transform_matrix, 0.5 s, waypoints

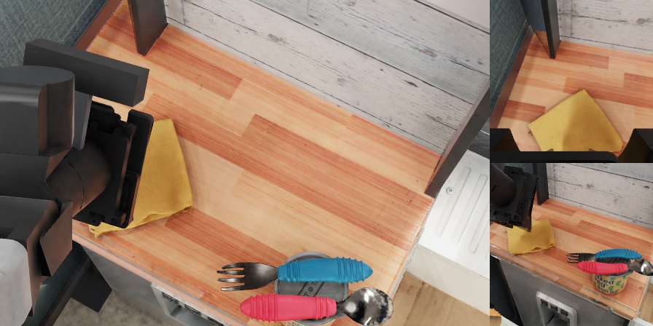R 320 114 54, 64 11 -76, 18 -98 1, 41. Camera 155 -120 754, 32 17 -93, 48 -88 0
matrix: 0.748 0.180 0.639 0.320 0.144 -0.984 0.109 0.114 0.648 0.011 -0.762 0.054; gripper: 0.041

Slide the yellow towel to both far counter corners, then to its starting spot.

matrix: 0.742 0.176 0.647 0.349 0.138 -0.984 0.109 0.113 0.656 0.008 -0.755 0.015; gripper: 0.042
